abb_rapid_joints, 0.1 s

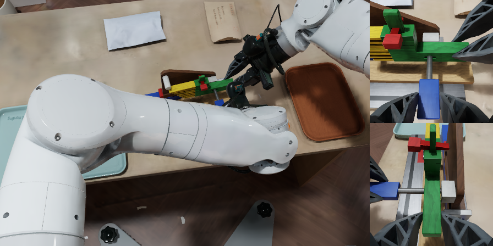R joints -6 -61 -31 -39 66 -17 71, 521 -133 118, -8 70 -71, 99 11 -1, 18. L joints 3 -94 25 -88 -140 -24 77, 448 -97 119, 67 8 -74, 12 -99 0, 21. Camera 87 43 824, 43 -6 -90, -14 -99 0
T_ROB_R: MoveAbsJ [-5.8,-60.9,-30.6,-39.5,65.7,-16.9,71.4], vmax, fine, tool0;
T_ROB_R: g_MoveTo 17.7;
T_ROB_L: MoveAbsJ [3.0,-94.4,25.4,-87.6,-139.9,-23.5,76.9], vmax, fine, tool0;
T_ROB_L: g_MoveTo 21.4;

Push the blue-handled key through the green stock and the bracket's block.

T_ROB_R: MoveAbsJ [-5.8,-60.9,-30.6,-39.4,65.7,-16.9,71.4], vmax, fine, tool0;
T_ROB_R: g_MoveTo 0.0;
T_ROB_L: MoveAbsJ [3.0,-94.5,25.5,-86.8,-140.0,-22.8,76.4], vmax, fine, tool0;
T_ROB_L: g_MoveTo 0.0;
